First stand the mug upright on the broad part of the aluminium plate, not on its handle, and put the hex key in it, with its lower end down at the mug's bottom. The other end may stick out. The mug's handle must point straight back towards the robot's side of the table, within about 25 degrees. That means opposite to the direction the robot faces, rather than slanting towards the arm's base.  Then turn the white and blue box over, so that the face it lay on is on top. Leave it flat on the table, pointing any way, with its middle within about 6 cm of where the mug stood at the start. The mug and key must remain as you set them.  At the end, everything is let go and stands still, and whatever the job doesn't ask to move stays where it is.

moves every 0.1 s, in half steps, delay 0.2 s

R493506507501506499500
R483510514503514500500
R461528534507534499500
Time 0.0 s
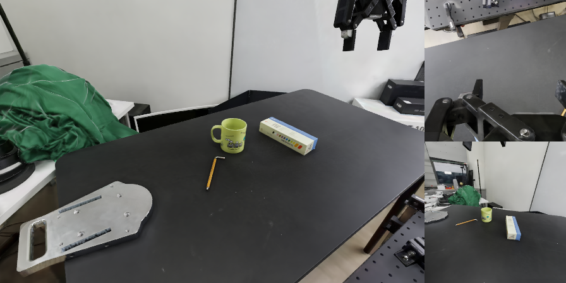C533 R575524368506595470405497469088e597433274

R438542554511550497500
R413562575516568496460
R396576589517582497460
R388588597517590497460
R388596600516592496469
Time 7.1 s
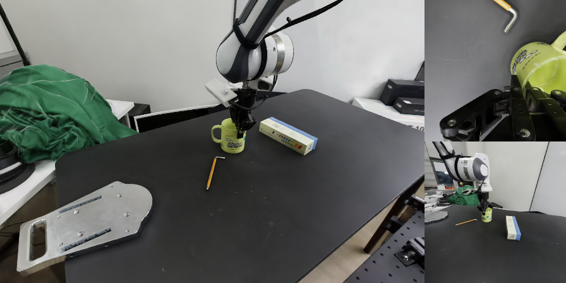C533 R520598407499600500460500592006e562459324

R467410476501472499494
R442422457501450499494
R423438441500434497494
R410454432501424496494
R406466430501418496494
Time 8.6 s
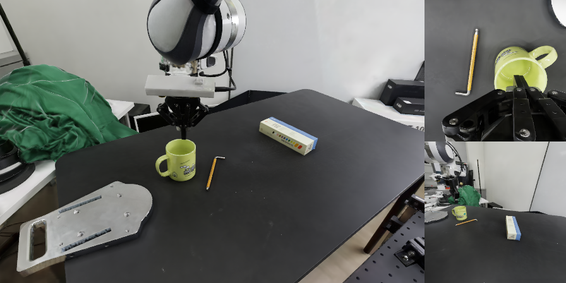C533 R477579374498600499400498495000e558452312

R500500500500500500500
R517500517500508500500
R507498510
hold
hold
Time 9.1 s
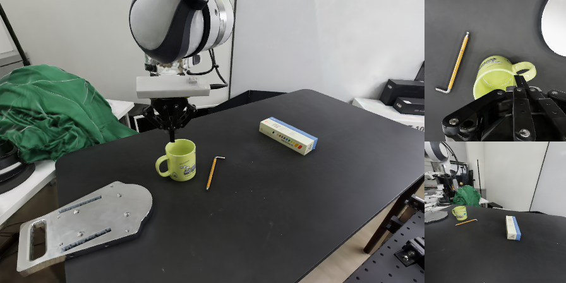C533 R472577369498600498402497479000e557452311

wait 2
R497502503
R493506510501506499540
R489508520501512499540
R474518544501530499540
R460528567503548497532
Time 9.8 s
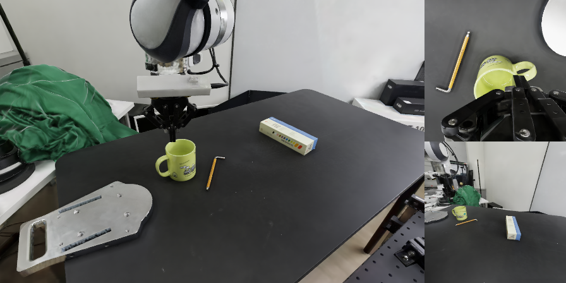C533 R472577369498600498402497479007e557452311

R450548580501554496522
R447568580500554494513
R455588560499540493500
R465600544497528494500
R475600529499518496500
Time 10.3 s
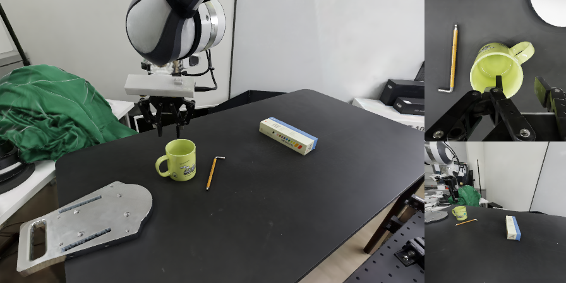C533 R468581378497600500400497504044e553457314

R480594523500512497500
R480572520501508499500
R482556519503506497500
R485536519503506497500
R485522519503506497500
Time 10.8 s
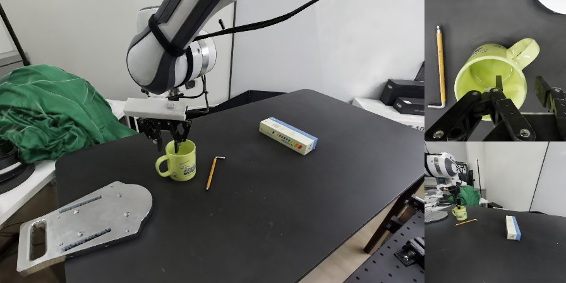C533 R466595381499600499401499511044e547466320

R487516519503506497500
R489514517503506497500
R490516516
R492518514
R492518511
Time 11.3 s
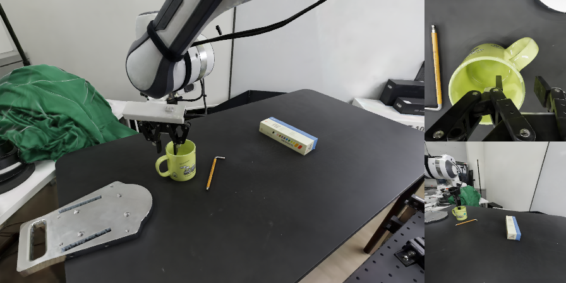C533 R465596381499600499401499512044e546468320

R494514509
R499508504
R503500503
R504496501
R504494501
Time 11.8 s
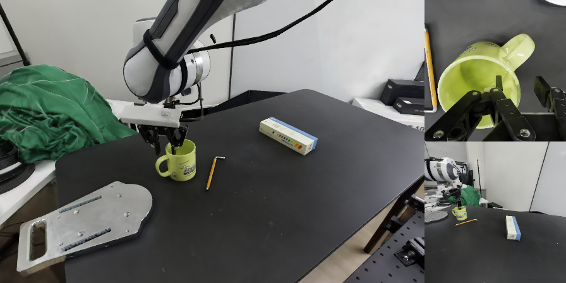C533 R464599383499600500401499514044e544470321

R504494499
R504496499
R506496497
R504496496
R504496496
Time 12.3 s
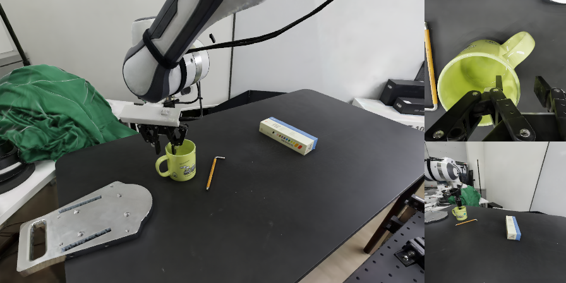C533 R464599383500600500401500514044e544471321

R504496496
R504496496
R504496496499500501460
R504498496499500501460
R504498496499500501460
R504498496499500501469
R503498494499498501479
R500498497499498501489
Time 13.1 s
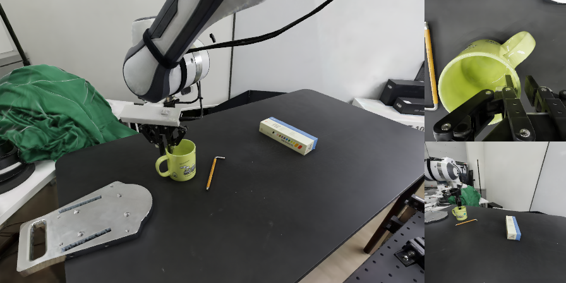C533 R464599383500600500401500514016e544470321

R497498497500498503494
R496498499500498503494
R496490499500498503494
R496482499
R493458499
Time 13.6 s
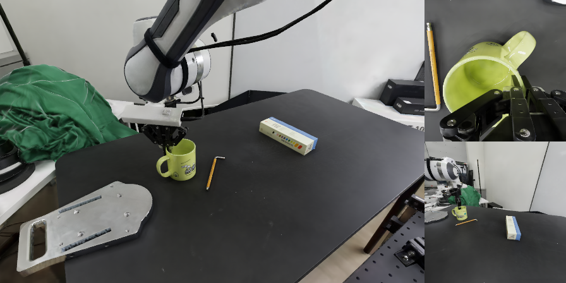C533 R465599383500600500401500514006e544470321

R493436499501496501494
R484420482501482501494
R478412465500470500494
R465424435499448499494
R455438417499434499494
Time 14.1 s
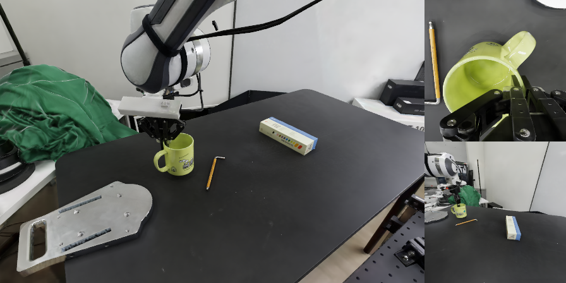C533 R463592382499600500401499510006e546467319

R449458406500422497494
R445470402501416496494
R444480403503414497494
R442484404503412497494
R441488406503412497494
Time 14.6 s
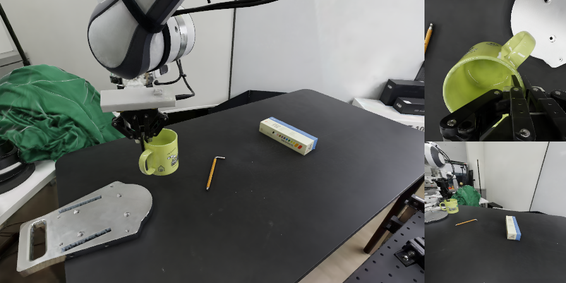C533 R454583365498600498405498468006e547461314

R441492409503412497494
R440498410503412497494
R435504412503412497494
R435518420501420499494
R437528430501426499494
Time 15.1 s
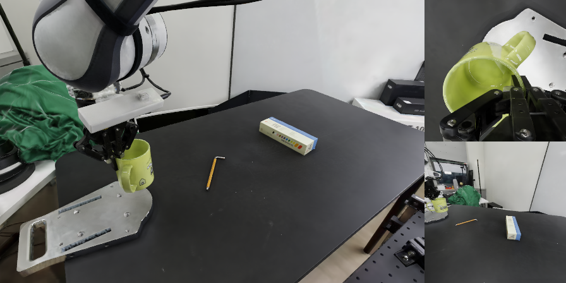C533 R443581345500600498437499422006e544461310

R444540454501444499494
R450548477501460501494
R459550499501476501494
R463550515501488501494
R466544520501494504494
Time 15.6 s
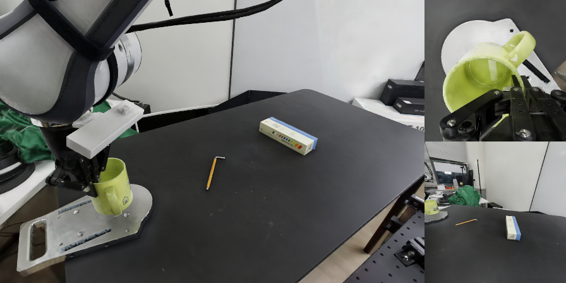C533 R438586330502600498472499404006e540464309

R465536522
R466528520
R469520523
R469514523
R471510524
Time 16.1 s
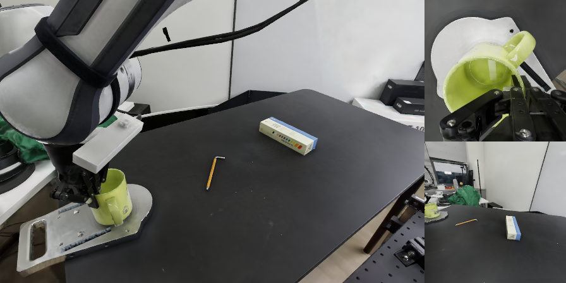C533 R437592329502600497475498403006e538467310

R471508524
R472508523
R472508523
R475508520
R480506514
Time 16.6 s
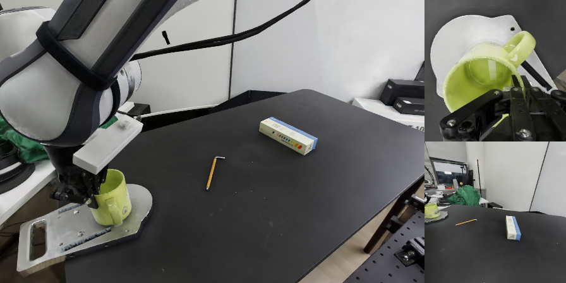C533 R436593330501600498475498403006e537468311

R486502506
R493502501
hold
R504500499
R506500497
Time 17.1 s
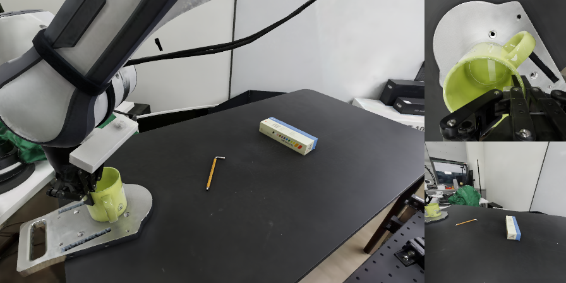C533 R433594332500600499476499403006e536471311

R507500499
R507500499
R507500499
R507500499
R507500499
R507500499
R507500499500500497538
R507500499500500497538
R507500499500500497537
R506500497499500499527
